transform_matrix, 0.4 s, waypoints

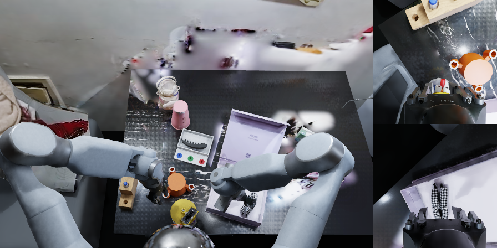R 339 -259 49, 3 -41 -91, 58 75 -32, 52. L 319 78 125, -9 -17 -98, 89 -46 0, 35. Camera -31 -5 1344, 49 0 -87, 3 -100 1
right matrix: -0.814 0.580 0.030 0.339 0.520 0.751 -0.408 -0.259 -0.259 -0.316 -0.913 0.049; gripper: 0.052
left matrix: 0.448 0.889 -0.090 0.319 0.874 -0.457 -0.166 0.078 -0.189 -0.004 -0.982 0.125; gripper: 0.035

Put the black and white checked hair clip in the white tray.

right matrix: -0.813 0.581 0.033 0.341 0.521 0.751 -0.406 -0.270 -0.261 -0.313 -0.913 0.026; gripper: 0.053
left matrix: 0.448 0.889 -0.090 0.319 0.874 -0.457 -0.167 0.078 -0.189 -0.004 -0.982 0.125; gripper: 0.036
